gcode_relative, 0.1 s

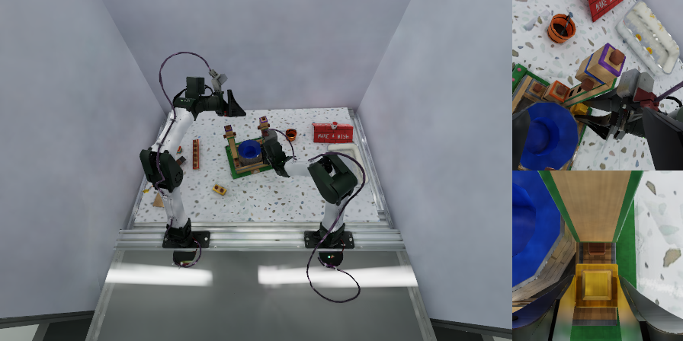R 400 -55 66, 82 24 -51, 29 -96 1, 31. L 463 69 295, 40 -84 -36, -64 -54 54, 85. Camera -208 -47 932, 51 5 -86, 1 -100 -5

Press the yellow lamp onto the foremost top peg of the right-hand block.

T1 G91 G1 X0.1 Y0.5 Z1.8 A0.5 B-0.6 C-0.2 S0.0
T2 G91 G1 X0.0 Y0.0 Z0.0 A0.0 B0.0 C0.0 S85.5
